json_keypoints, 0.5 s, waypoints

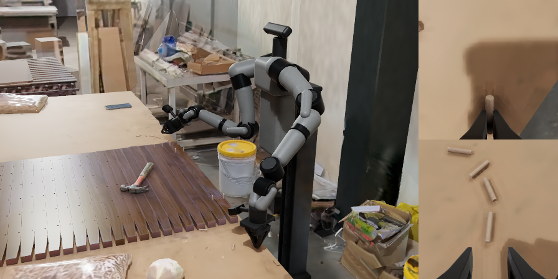R 361 -502 47, 50 -65 -57, -79 -61 1, 24. L 338 572 15, -1 0 -100, -90 -43 1, 4. Camera 902 1708 826, -31 -89 -34, -94 34 0
{"right": {"points": [301.1, -423.5, 116.0, 378.1, -488.5, 47.3, 343.5, -515.2, 47.7]}, "left": {"points": [339.5, 572.3, 134.7, 327.4, 567.2, 14.8, 349.3, 577.6, 14.6]}}

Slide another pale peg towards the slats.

{"right": {"points": [301.3, -423.5, 115.8, 378.7, -488.1, 47.1, 343.5, -515.4, 47.5]}, "left": {"points": [354.7, 552.6, 145.2, 346.3, 545.4, 25.2, 361.1, 561.1, 25.1]}}
